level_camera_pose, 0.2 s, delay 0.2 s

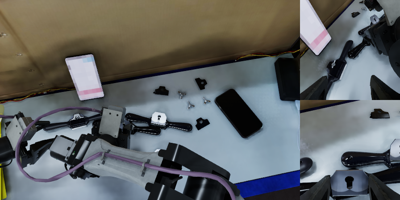R -81 700 238, 30 61 73, 95 -15 -27, 43. L -261 629 194, 74 44 51, 57 -1 -82, 50. Camera 739, 0 91 42, 100 0 0
R480675309530561573595485473043 L435657299574544551557499418050

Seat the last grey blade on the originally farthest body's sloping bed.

R478677311529562573595486474039 L435657299574544551557499418049
